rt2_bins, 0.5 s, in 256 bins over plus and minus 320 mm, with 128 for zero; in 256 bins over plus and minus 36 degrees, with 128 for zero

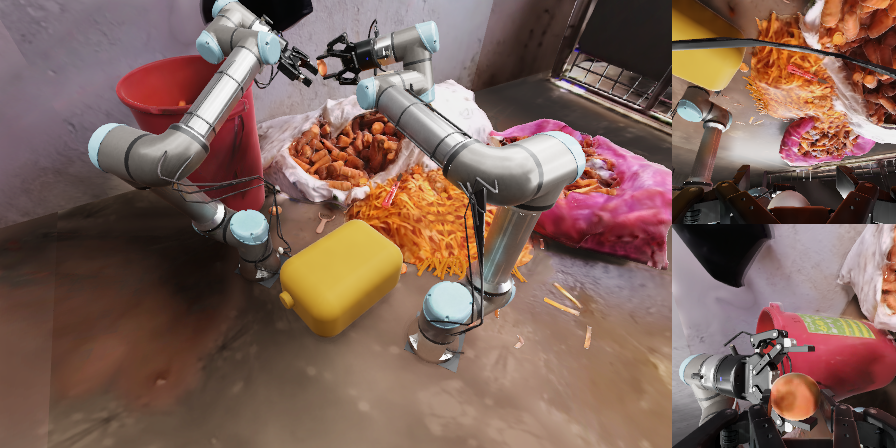R 341 219 607, -16 93 -34, 6 -33 -94, 52. L 339 249 569, 21 -80 -56, 96 28 -3, 87. Camera -554 -269 980, 63 32 -71, 45 -89 0

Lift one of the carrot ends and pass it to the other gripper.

0 128 128 128 128 128 128 221 128 123 136 127 127 124 1
